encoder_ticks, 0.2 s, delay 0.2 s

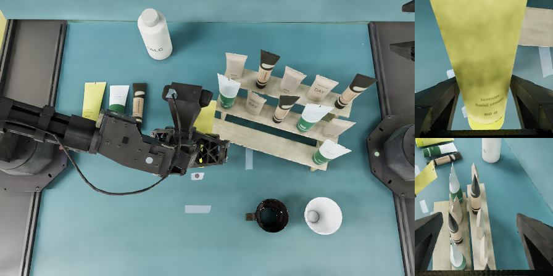R joints -24 -54 27 0 58 0, 90 -254 404, 33 80 -50, 92 -39 0, 62. L joints -12 11 13 29 58 -104, 4 35 119, 38 -24 -89, -21 -96 17, 42. Camera -173 -2 778, 27 3 -96, 2 -100 -3
1776,1429,2353,2050,2706,2051,62,1909,2178,2195,2378,2713,861,42

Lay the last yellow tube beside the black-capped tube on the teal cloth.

1776,1429,2353,2050,2706,2051,62,2028,2107,2320,2181,2634,1021,30
